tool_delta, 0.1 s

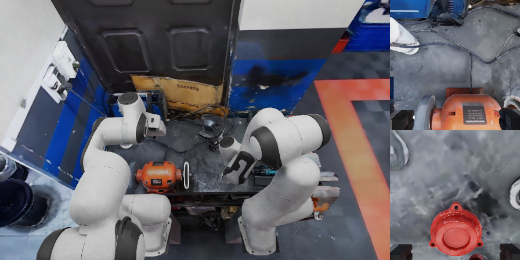R 196 1135 390, 26 95 -16, 54 0 84, 78. L -248 862 463, -2 100 -1, 100 2 1, 78. Camera 1181, -2 87 50, 100 2 0

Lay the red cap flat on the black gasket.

R503500506500499500500
